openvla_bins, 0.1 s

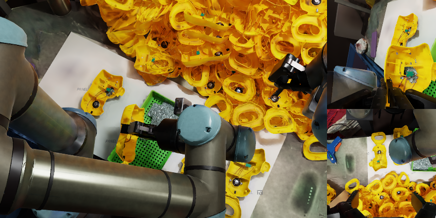R 245 -9 607, -1 32 95, -86 -48 16, 87. L -92 52 865, -83 -7 56, 52 26 81, 4. Camera 998, 0 -32 -95

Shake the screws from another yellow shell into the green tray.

128 128 128 128 128 128 254 134 130 128 133 108 135 0
